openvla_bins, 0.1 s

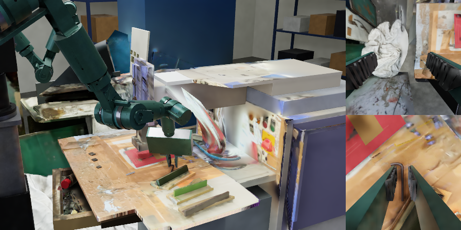R 1 174 1394, 8 69 72, 99 5 -16, 19. L -364 -188 1719, 22 87 44, 44 31 -84, 80. Camera 651, 0 -94 -33

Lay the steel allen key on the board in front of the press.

128 130 129 128 128 128 42 128 128 128 128 128 128 255
